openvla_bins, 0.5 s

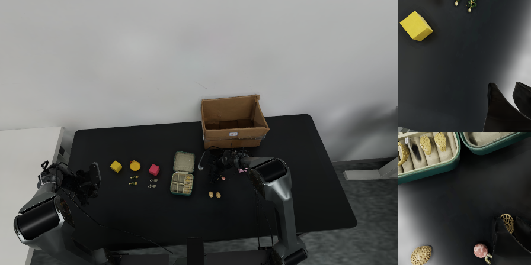R 59 182 1122, -31 37 87, 38 -80 47, 18. L -419 238 957, 19 48 86, 39 77 -51, 22. Camera 1050, 1 -55 -83

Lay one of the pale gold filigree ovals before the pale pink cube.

128 123 119 128 128 128 37 128 128 128 128 128 128 55
